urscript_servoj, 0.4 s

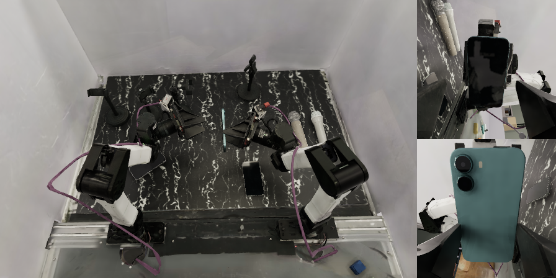R joints 22 97 30 74 -44 84, 291 -28 204, 39 92 8, 22 -1 -98, 71. L joints -14 96 37 60 51 -80, 332 64 209, 42 -91 3, -20 -6 98, 90. Camera -176 27 962, 51 1 -86, -2 -100 -2
servoj([0.3853, 1.6919, 0.5319, 1.2895, -0.7677, 1.4668]) # right
rq_move(55) # right
servoj([-0.2456, 1.6744, 0.6531, 1.0544, 0.8886, -1.3980]) # left
rq_move(0) # left

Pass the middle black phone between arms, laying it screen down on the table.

servoj([0.3456, 1.5523, 0.4778, 0.9256, -0.7437, 1.2712]) # right
rq_move(171) # right
servoj([-0.0527, 1.6116, 0.6147, 1.0015, 1.1197, -1.5127]) # left
